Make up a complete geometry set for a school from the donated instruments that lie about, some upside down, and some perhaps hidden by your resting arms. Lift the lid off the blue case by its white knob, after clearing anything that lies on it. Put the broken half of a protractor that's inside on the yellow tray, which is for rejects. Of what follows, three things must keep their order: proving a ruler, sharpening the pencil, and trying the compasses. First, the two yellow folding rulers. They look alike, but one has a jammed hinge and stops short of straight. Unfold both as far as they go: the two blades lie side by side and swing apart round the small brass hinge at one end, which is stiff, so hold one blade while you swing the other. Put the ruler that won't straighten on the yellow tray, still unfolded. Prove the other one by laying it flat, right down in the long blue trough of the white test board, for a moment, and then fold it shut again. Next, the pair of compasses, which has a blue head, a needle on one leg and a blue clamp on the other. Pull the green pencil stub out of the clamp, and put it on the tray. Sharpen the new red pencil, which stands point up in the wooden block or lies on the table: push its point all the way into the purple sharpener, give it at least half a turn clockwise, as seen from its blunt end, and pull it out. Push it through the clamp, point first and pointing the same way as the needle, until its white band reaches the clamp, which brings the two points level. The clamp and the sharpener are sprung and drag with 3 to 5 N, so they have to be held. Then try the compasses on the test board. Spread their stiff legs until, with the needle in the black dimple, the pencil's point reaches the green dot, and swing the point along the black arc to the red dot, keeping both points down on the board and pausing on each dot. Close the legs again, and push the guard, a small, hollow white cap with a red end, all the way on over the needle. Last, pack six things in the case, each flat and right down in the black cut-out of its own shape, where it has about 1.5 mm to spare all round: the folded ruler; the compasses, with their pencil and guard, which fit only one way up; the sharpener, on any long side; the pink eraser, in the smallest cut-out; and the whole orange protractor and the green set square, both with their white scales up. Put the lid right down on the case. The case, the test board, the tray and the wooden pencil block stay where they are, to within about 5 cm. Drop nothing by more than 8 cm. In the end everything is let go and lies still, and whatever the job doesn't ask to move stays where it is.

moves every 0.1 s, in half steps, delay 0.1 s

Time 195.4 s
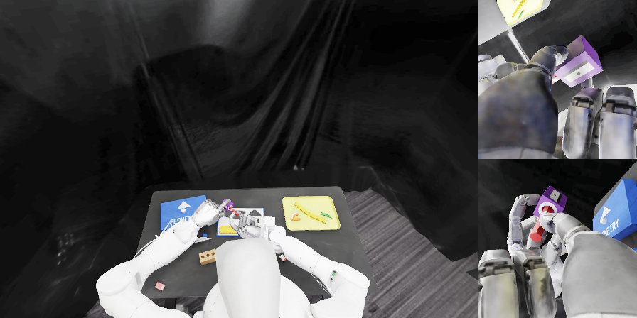C548 R489739385450481584561561550009e594743308 L479741396564539566519409536031e394714303

R498498498476510522494 L503502494507502489490e509538489
R498498500478510522494 L503504494505502486490
R500496500478510522494 L503500494505502486490
R500496498478512522494e457540448 L505500494507502487490
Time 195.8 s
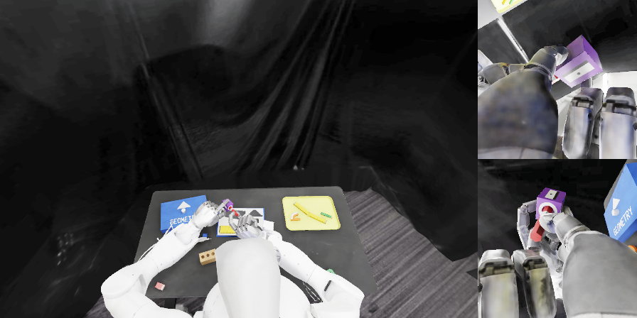C548 R489738384458488590551579535009e588750300 L479740395568529567509406531031e396720302

R500500500487508513494e464534457 L504504496505502492490
R500504500 L502506496
L502502496
L502502496
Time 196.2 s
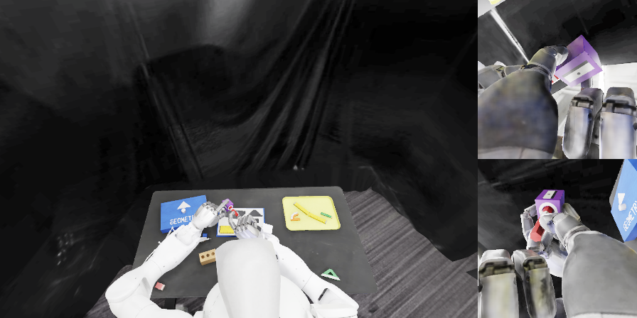C548 R489738384463491592546585526009e584755295 L479740395570524568504404529031e398726300

L502502496
L502502496
L502502496
L502502496
L502502496
L502502498
L504502498
L504502496
L502504496
R507500493 L502504496
R513498485 L502502496
R511498489e491514469
R509498489e483518462
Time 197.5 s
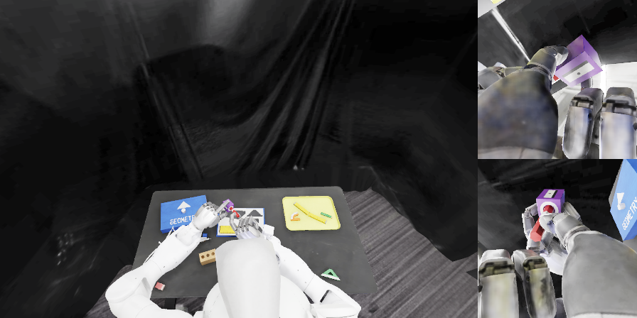C548 R491737382463492592546585526009e585755293 L480740394570524567505404529031e398726300

R509498487
R509498487
R507498493
R507500493e484512472
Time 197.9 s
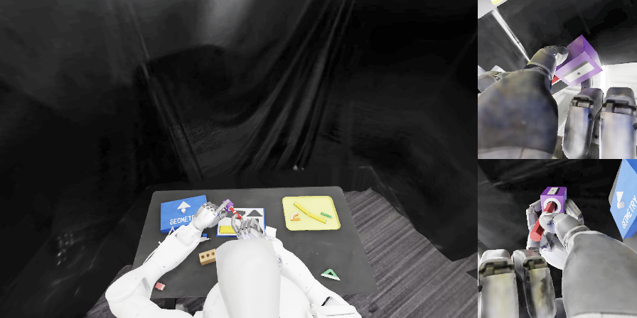C548 R492737380463492593546585526009e584757288 L480741394570524567505404529031e398726300

R507500491e481514466
R505500488
R505498490
R505500492
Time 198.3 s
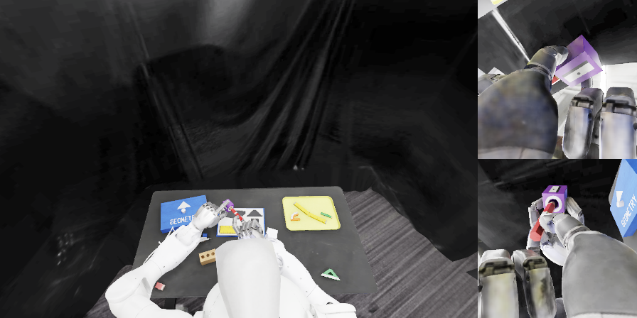C548 R494736378463492593546585526009e582758283 L480741394570524567505404529031e398726300

R505500494e490506481
R505500494e486508479
R505500492
R505500494
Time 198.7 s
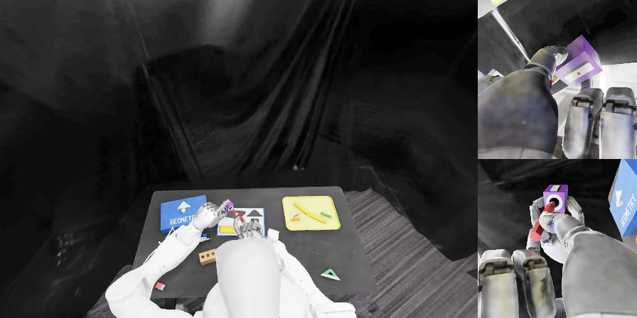C548 R495736376463492593546585526009e581759280 L480741394570524567505404529031e398726300

R503500494
R503500494
R505500494e489504483
R505500494e487506483
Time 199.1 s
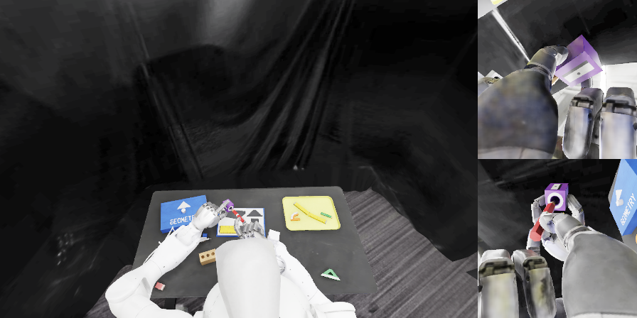C548 R496736375463492593546585526009e582759278 L480741394570524567505404529031e398726300

R503500494
R503500494
R505500494
R505500494
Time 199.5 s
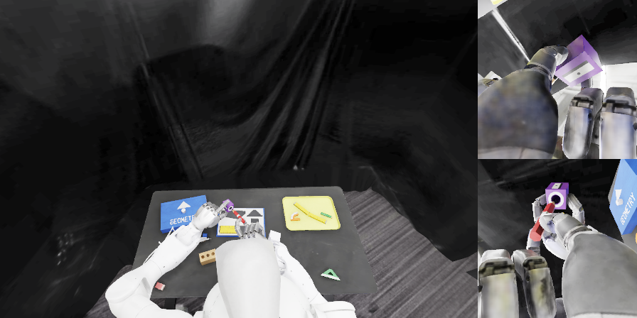C548 R496735374463492593546585526009e581759276 L480741394570524567505404529031e398726300

R502502496
Re493502493
Re490502495
hold
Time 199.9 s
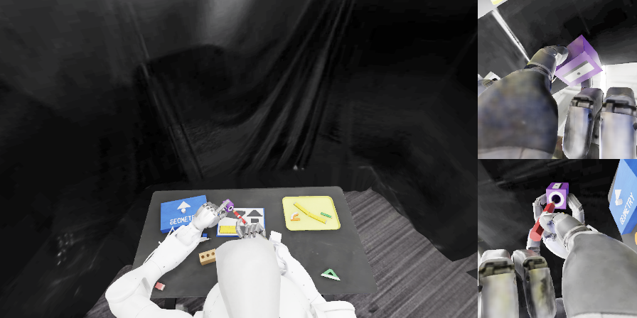C548 R497735373463492593546585526009e581759275 L480741394570524567505404529031e398726300

hold
hold
L464526479488500517490
L428552457479502534490
L412560452476502538490
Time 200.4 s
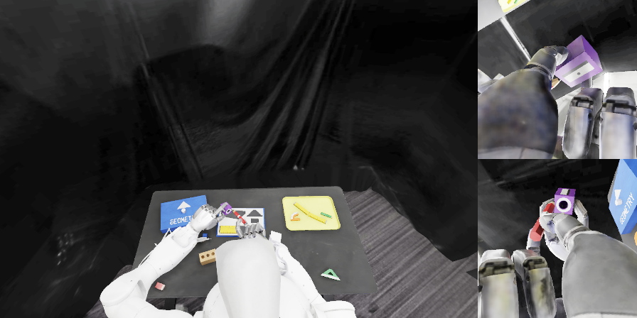C548 R497735373463492593546585526009e580760275 L475745391568534565514407535031e394722296

L414560452476500538490
L414558452476500538490e467460443
L416556450476502538490e473464447
L416560448476502538490
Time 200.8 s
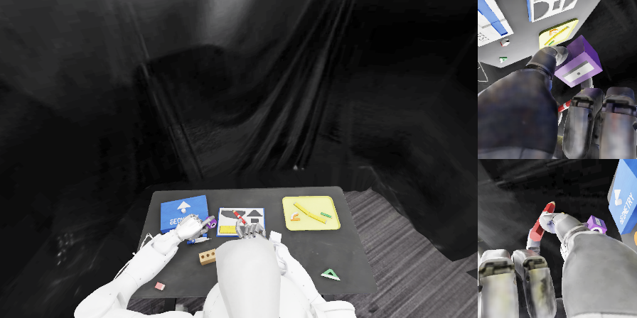C548 R497735373463492593546585526009e580760274 L456758380554564555540423550031e386712284

L416560450478502538490
L416558450478502538490
L416556450476500538490
L416558452476500538490
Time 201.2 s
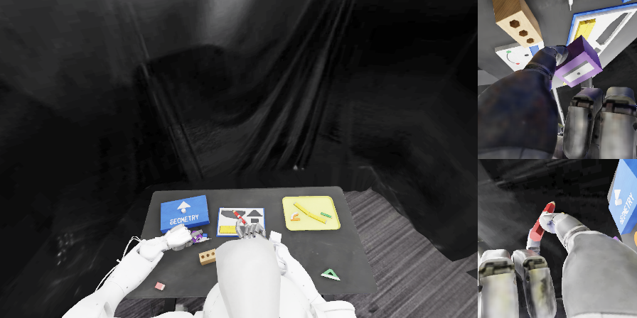C548 R497735373463492593546585526009e580760274 L438771369532585541560448561031e382705276

L416558452476502538490
L416558450476502538490
L418558450476502538490
L428556457479502532490
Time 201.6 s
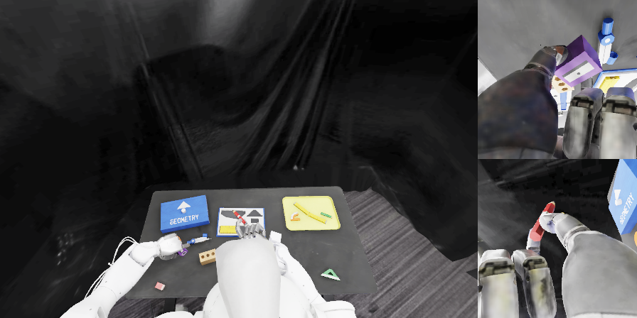C548 R497735373463492593546585526009e580760274 L419784358505597524571479567031e381702272

L439552464484500527490
L468554479491500515490
L491556493495500506490
L500532498
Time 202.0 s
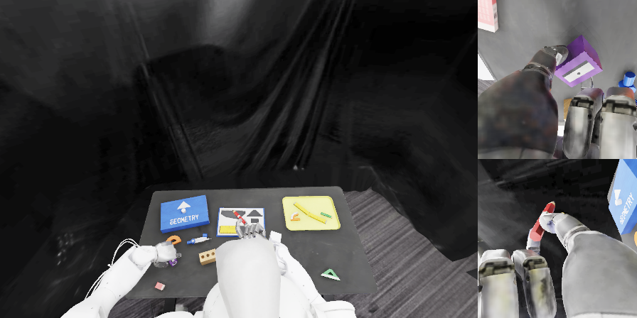C548 R497735373463492593546585526009e580760274 L409796352489598515573498568031e381703273

L502506498
hold
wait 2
L502504500
L502506500
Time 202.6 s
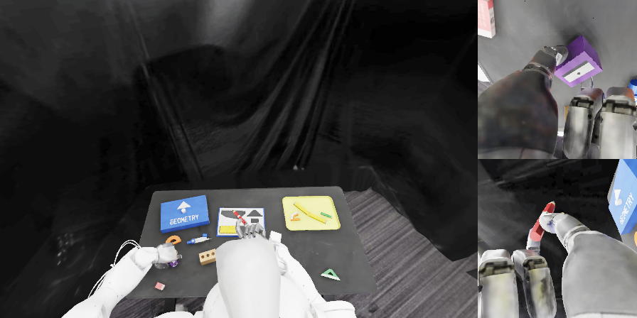C548 R497735373463492593546585526009e580760274 L409799352489598514573499568031e381704274

L502508498
L502508498
L500506500
L500506500500502498490
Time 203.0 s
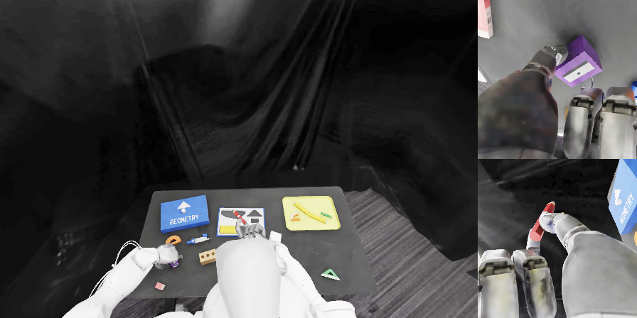C548 R497735373463492593546585526009e580760274 L409800352489598514573499568031e382705274

L500506498
L502506498
L502506500e499492510
Le499490510
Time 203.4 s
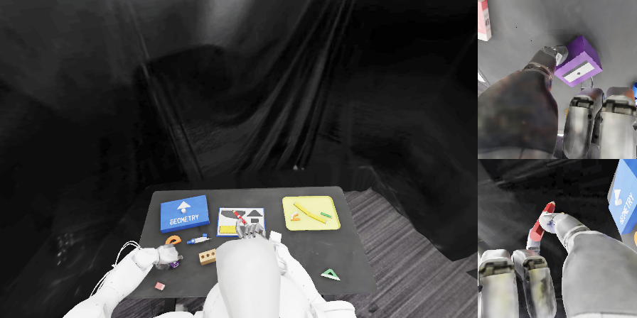C548 R497735373463492593546585526009e580760274 L409801352490598514574498567031e382705275

hold
hold
hold
hold
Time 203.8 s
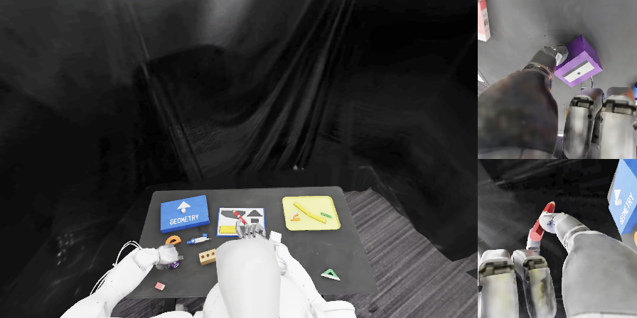C548 R497735373463492593546585526009e580760274 L409802352490598514574498567031e382704276

L500500498500500500514
L500500498500500500513
L500500500500500500510
hold
hold
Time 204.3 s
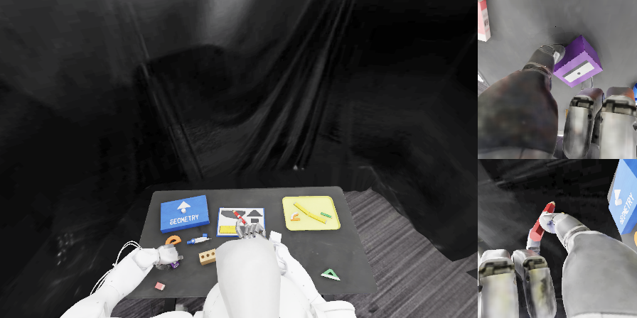C548 R497735373463492593546585526009e580760274 L409802352490598514574498567037e382704276

hold
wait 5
L500486500500500500519
L500472500500500500519
L511452511498490498508
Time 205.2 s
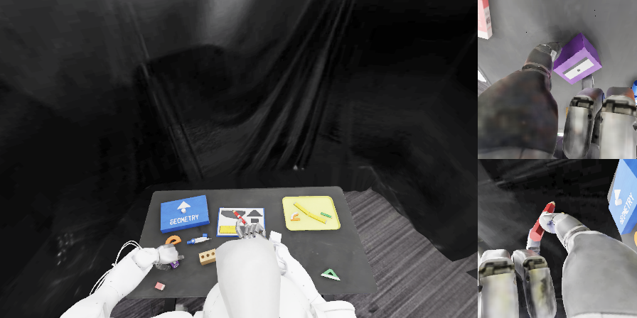C548 R497735373463492593546585526009e580760274 L409800352490598514574498567051e382703275

L522436522498482498500
L546442544499466494500
L567454560497450492500
L576472567495446490500
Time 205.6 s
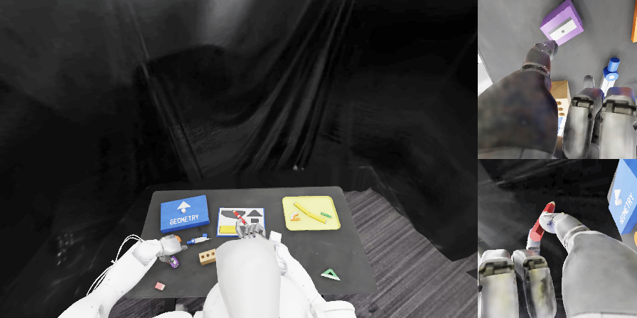C548 R497735373463492593546585526009e580760274 L417788359491599510558497581055e381702275

L576486569495446490500
L578508567495446490500
L578524567495446490500
L577540563493448491500e541542580
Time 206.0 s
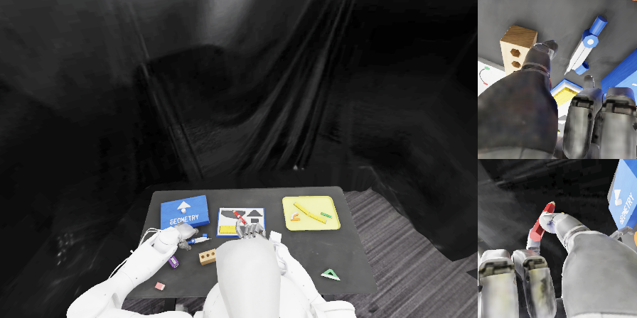C548 R497735373463492593546585526009e580760274 L433787374496600504519497598055e385708286

L575550561495450491500e551546581
L543526536499474494500
L516508505
hold
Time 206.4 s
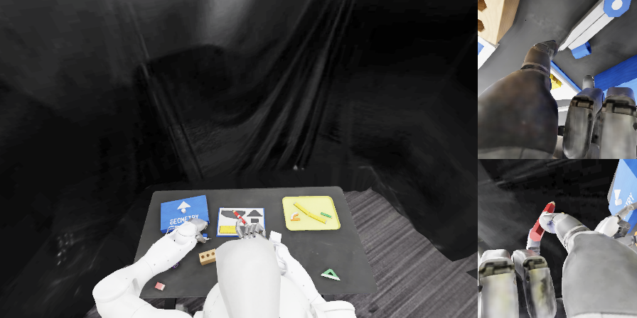C548 R497735373463492593546585526009e580760274 L445793384500600500492500600055e393716299

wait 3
L500516502
L498532502
L500536500
L502532500
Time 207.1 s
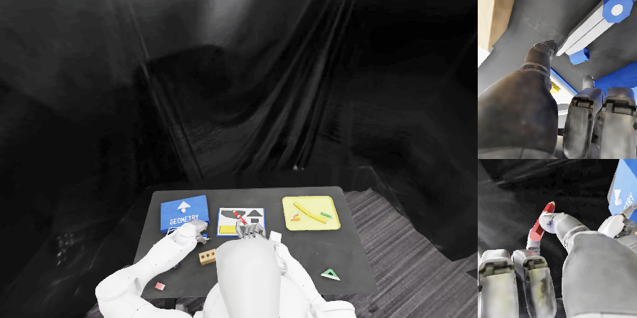C548 R497735373463492593546585526009e580760274 L445798384501600500492500600055e394717299

L502524500
L500516500
L500510500
L500506498
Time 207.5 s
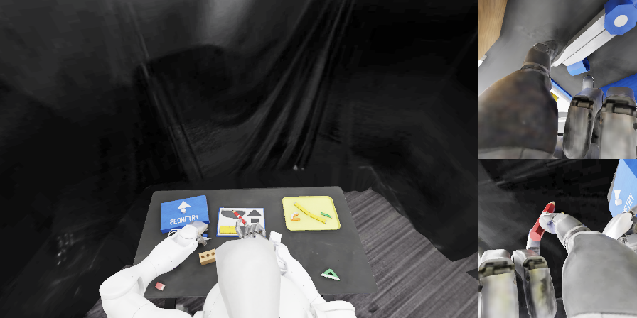C548 R497735373463492593546585526009e580760274 L445802384501600500492500600055e395719300

L500504498
hold
hold
hold
L500500500500500500460
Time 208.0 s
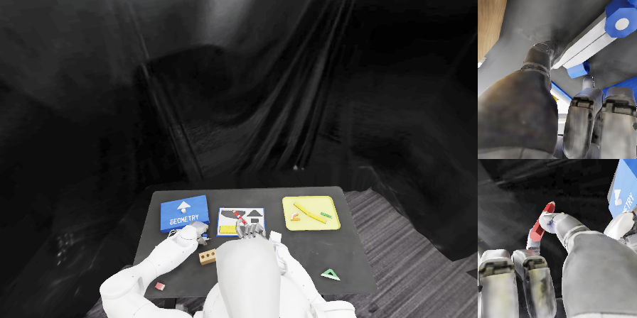C548 R497735373463492593546585526009e580760274 L445803384501600500492500600055e395719300

L500500500500500500460
L500500500500500500467
L500500500500500500467
L500500500500500500467
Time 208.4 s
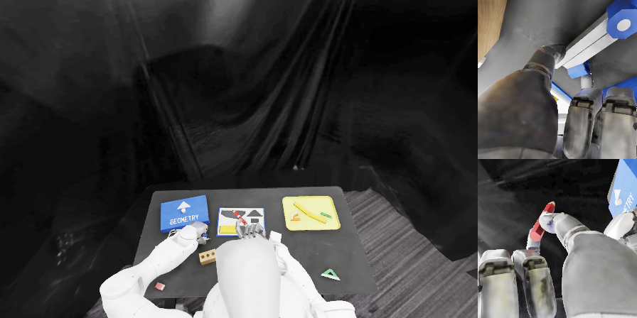C548 R497735373463492593546585526009e580760274 L445803384501600500492500600036e395719300

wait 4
L500488500
L500476500
L498470502
L498472502
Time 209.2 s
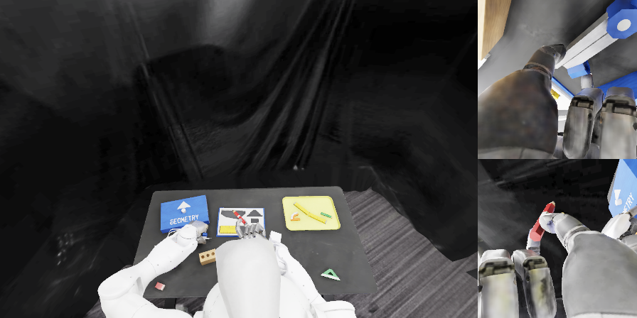C548 R497735373463492593546585526009e580760274 L445800384501600500492500600036e394718300

L500472502
L500472500
L498482500
L498480502
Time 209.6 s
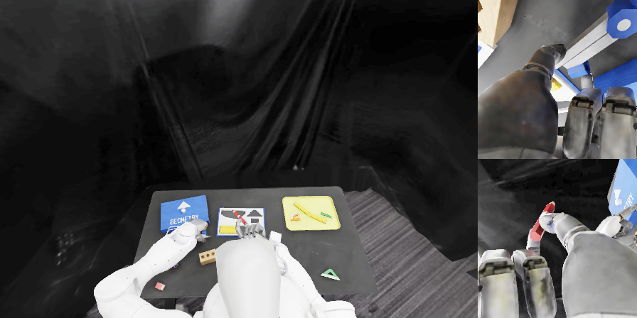C548 R497735373463492593546585526009e580760274 L445795384501600500492500600036e393716299

L500474502
L498472502
L498472500
L498470500
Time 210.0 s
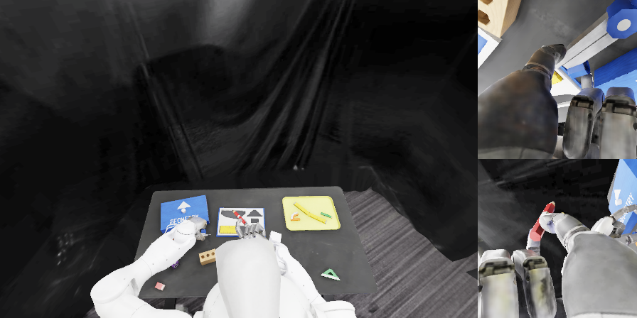C548 R497735373463492593546585526009e580760274 L445789384501600500492500600036e392714298

L498470500
L500480502
L500492502
hold
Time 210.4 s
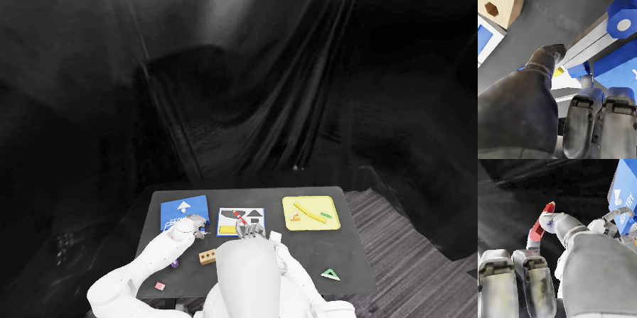C548 R497735373463492593546585526009e580760274 L445785384501600500492500600036e391713297

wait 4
L502500498e500500500
L506500497498500498490e500498502
L514500495497500494490e502498504
L525498492495500491490e503496506
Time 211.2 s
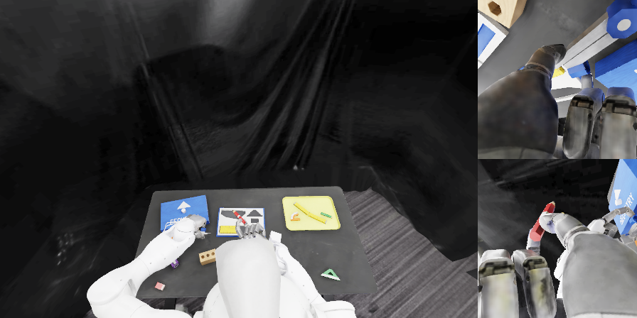C548 R497735373463492593546585526009e580760274 L446785384502600499492501600036e391712298

L531498489491500489490e503494510
L537496487491500485490e505494510
L544494484489500483490e505492512
L548492482487500483490e505490514
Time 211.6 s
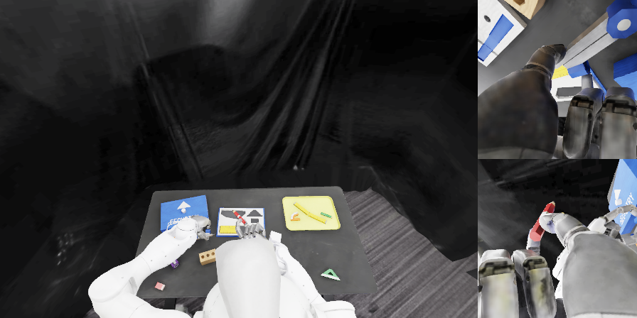C548 R497735373463492593546585526009e580760274 L453784381512599492492509599036e391711300

L552490481486500481490e507488517
L554488477484500478490e507486517
L556484475484498478490e507484517
L557484473482498478490e506484519
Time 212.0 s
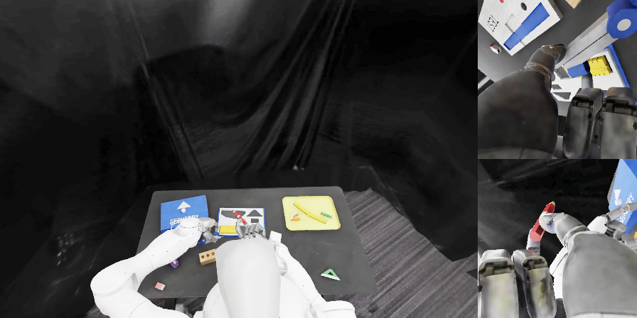C548 R497735373463492593546585526009e580760274 L464782376527594481493522597036e393708303

L555480473480496478490e508482519
L555476471478496478490e508478519
L553476471478494478490e508476519
L551474472476492478490e510474519
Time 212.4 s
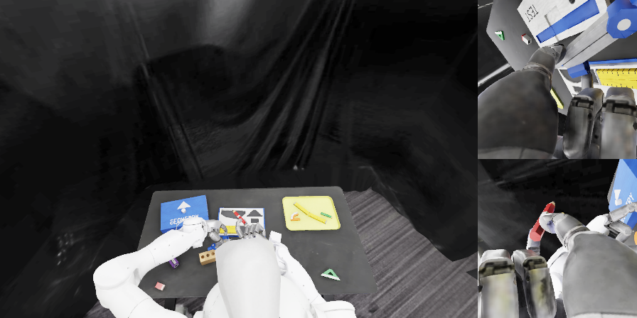C548 R497735373463492593546585526009e580760274 L476777370543584467495538592036e394704307

L547470474474492480490e510472519
L542468476476490482490e511470517
L538470479474486482490e511468517
L534470483474484482490e511466515
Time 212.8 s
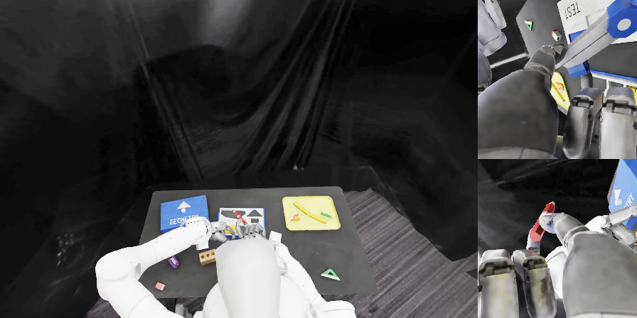C548 R497735373463492593546585526009e580760274 L486771364558568456496557582036e396698311

L529468487473484484490e511466515
L525468490473482486490e511464513
L519470494473480488490e511462511
L514472499473478490490e511462509
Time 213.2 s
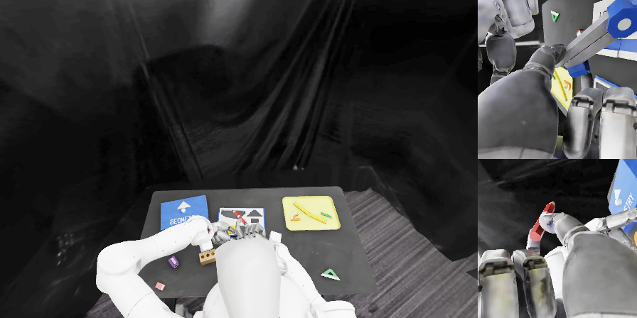C548 R497735373463492593546585526009e580760274 L491765361570552452494572569036e399691314

L510472505475476490490e511460507
L505474509475474492490e512460505
L499476514477472492490e512460503
L494478518478470494490e512458501
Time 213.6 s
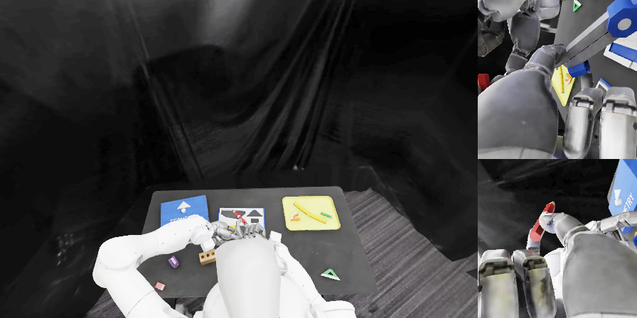C548 R497735373463492593546585526009e580760274 L493759362583537457489585551036e401682315

L490478523478470496490e512460499
L484480525480470496490e512462499
L480482526480468496490e510462497
L477482530482468496490e510464495
